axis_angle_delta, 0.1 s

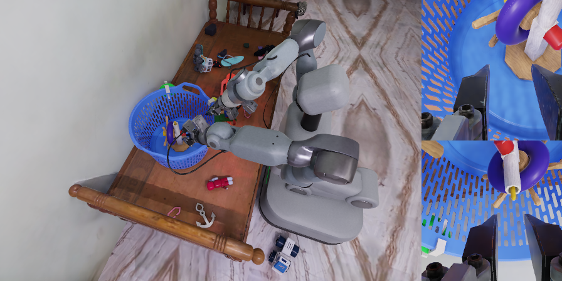R 441 68 410, 57 -8 -82, 14 99 1, 18. L 518 179 328, 63 -24 -73, -36 -93 0, 26. Camera 241 638 1180, 16 -49 -86, -95 -31 0

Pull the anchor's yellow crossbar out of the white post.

right position: 2.2 -1.9 1.9; rotation: 0.37 -0.06 -0.93 0.6; gripper: 1.8
left position: 2.1 -2.9 -0.9; rotation: -0.21 -0.28 -0.94 2.1; gripper: 2.6
